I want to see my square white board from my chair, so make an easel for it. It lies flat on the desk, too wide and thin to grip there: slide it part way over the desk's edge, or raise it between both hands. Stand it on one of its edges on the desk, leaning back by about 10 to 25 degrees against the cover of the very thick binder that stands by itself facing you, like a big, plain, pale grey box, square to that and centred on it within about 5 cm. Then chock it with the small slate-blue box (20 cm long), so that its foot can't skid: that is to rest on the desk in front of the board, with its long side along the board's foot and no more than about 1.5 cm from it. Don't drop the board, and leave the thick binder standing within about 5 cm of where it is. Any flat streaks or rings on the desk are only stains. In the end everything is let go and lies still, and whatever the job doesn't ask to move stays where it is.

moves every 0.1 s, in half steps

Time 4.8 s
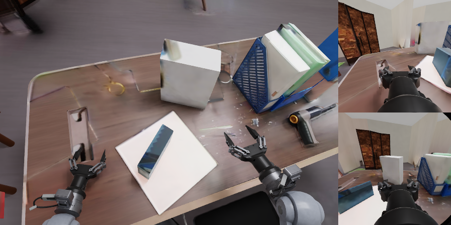C561 R576658324468527591594499533090e601668171 L447699315510529595599500489090e434671153

L521492512497504498500
L543484522494506498500
L561468531494510498500e465528549
L564466531494510498500e458530559
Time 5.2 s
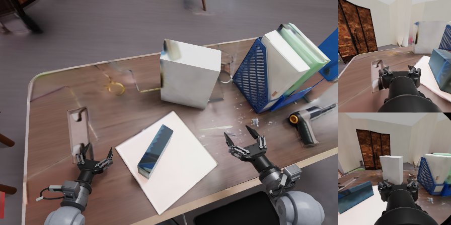C561 R576658324468527591594499533090e601668171 L455696319515535593599498485090e431675160

L565464532494512498500
L543478519497506498500
L541472518497506501500
L554474517491510499500e473524561
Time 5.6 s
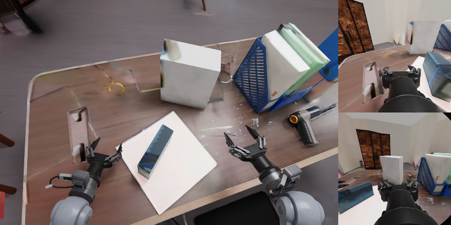C561 R576658324468527591594499533090e601668171 L465693323520540590598496480090e426680170

L565456525494512498500e466530583
L565458518492512502500
L570456511490512500500
L568458507490516508500e342448683
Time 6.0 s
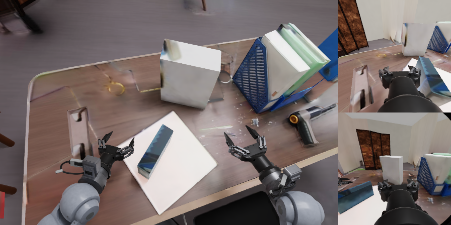C561 R576658324468527591594499533090e601668171 L478686326527547584596492474090e406679195

L569458498490516508500e396446671
L569460491490516508500
L567462487491516506500
L563472478489516509500e480454629
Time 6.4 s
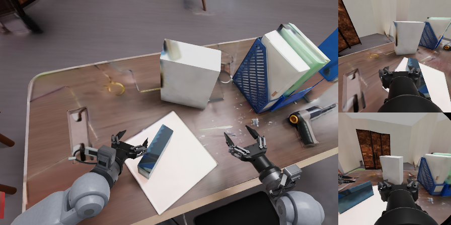C561 R576658324468527591594499533090e601668171 L491680323533556576593493465090e394671224

L558484467489514512500e492454623
L553486468492514512500
L538492480493510507500
L528496483496508507500e506476555
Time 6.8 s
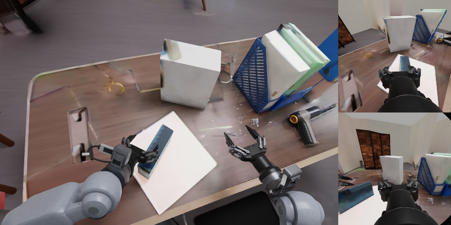C561 R576658324468527591594499533090e601668171 L500679317535564569591496458090e395665242

L522502481494506508500e503470553
L520504482494506508500
L520502485497506505500
L513504487497504505500e498470535
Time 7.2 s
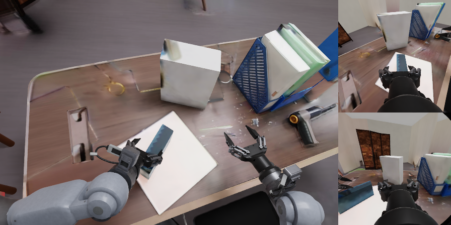C561 R576658324468527591594499533090e601668171 L505680313535568565589498454090e397662250

L511504488498504503500e491458542
L506500494499504504500
L508504491497504505500
L510502492e503468536
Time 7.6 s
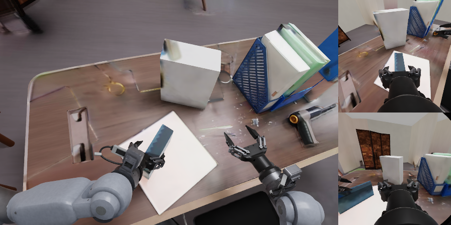C561 R576658324468527591594499533090e601668171 L507680311535570562588499452090e397657256

L509500494498502503500e496456538
hold
L499498504
hold
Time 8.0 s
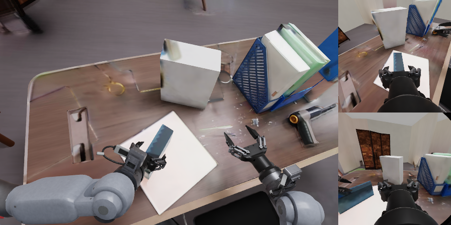C561 R576658324468527591594499533090e601668171 L507681310534571562587500451090e396652260

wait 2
L503512502
L505524503501498498500
L508544503e494486506
L508556503e494478513
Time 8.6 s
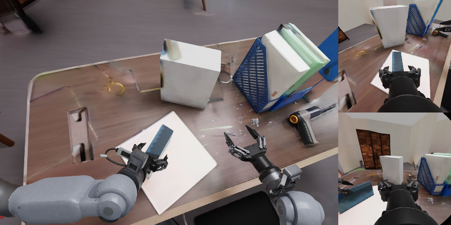C561 R576658324468527591594499533090e601668171 L509686311535570562588499452090e396652260

L501554513
L500550510
L498532506e498484511
L498514499497498501460e498480513
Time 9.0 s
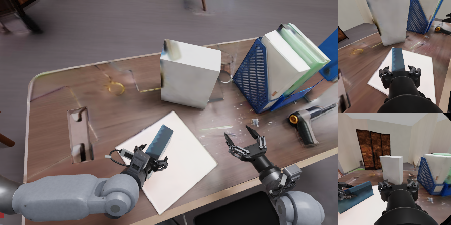C561 R576658324468527591594499533090e601668171 L510693313534571562588499452085e395650261

L495500504502500501460
L499500502500500500460
L497502501500500500460
L498502499500500500460
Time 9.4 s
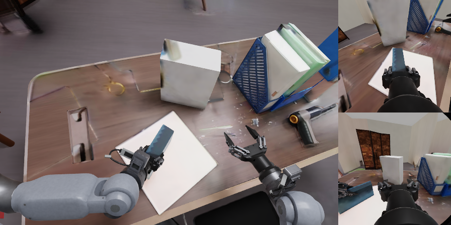C561 R576658324468527591594499533090e601668171 L510693313534570562588500452055e395648262

L498502499499500502460
L497502501499498502460
L497492501
L498484499
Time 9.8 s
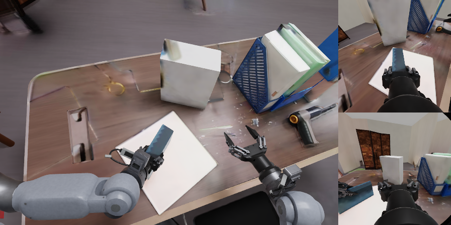C561 R576658324468527591594499533090e601668171 L509693313533571562588500453055e396648263

L500462500
L503444502e499452531
L504456505e496458527
L501478506
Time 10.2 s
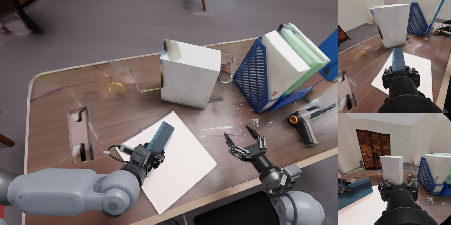C561 R576658324468527591594499533090e601668172 L509686313533571562588500453055e395642267

hold
hold
hold
R478516511497498501500 L476498503501508498490
R457532521493494500500 L453498509501516498490
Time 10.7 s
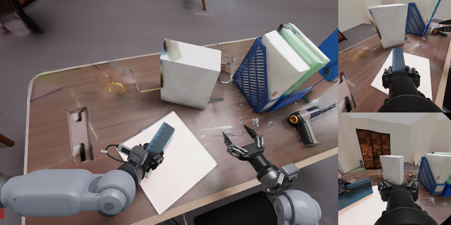C561 R574660326468529590594499534090e602668173 L507686313537571560586499449055e391639263

R444542525490492500500e552480533 L428498517502516501490
R443542527490492500500e560472536 L428496517502518501490e420420426
R439546522490492500500 L426498517501518503490e428418425
R458532515493494500500 L444500515501510503490
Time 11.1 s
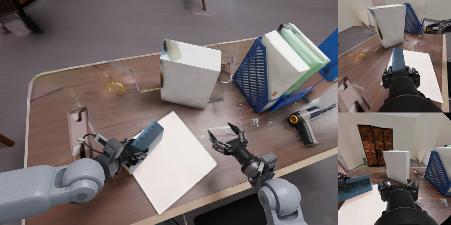C561 R563668331463534587592502538090e611666181 L495685315545570555578499438055e375626248

R458530515493496500500e543478536 L446502516501510503490
R450536520491496499500e553472550 L442502511500516500490
R437544518489492498500 L419502523501514503490
R458532512491494499500 L443504517501510503490e478458454
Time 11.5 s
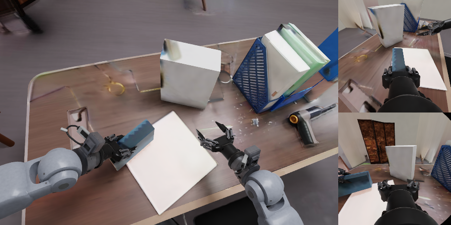C561 R554675334461539583591503541090e618664191 L484685317551570550570499429055e369618235

R456530511491494499500e531486550 L444502518502510501490e484462460
R447536515489496498500e536482565 L441500513500516500490
R438542513488494497500 L421502521499514502490
R456530509491494499500 L443500520500510500490
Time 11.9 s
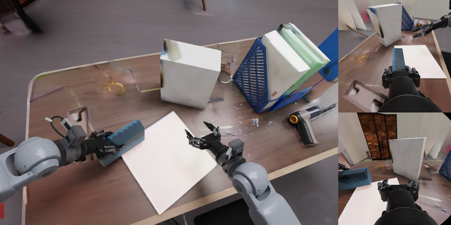C561 R544681337459546579590505544090e622663202 L474685319556571543561499421055e366612227

R456526511489494498500e511498558 L443500520502510501490
R446536512486494495500e512498576 L439500515500516500490
R437538511485494494500 L422500522502514501490
R455528506489496498500 L441500520502508501490
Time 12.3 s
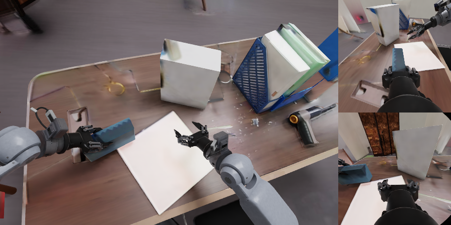C561 R533688339457554573588508546090e623663217 L463685321561570537552500415055e365610222

R457526510490494493500 L443500517500510500490
R446536512484494492500e521456608 L441500513500516500490
R438534516483492489500e512452624 L421502524501516503490
R459524511491494492500 L444500518500510500490
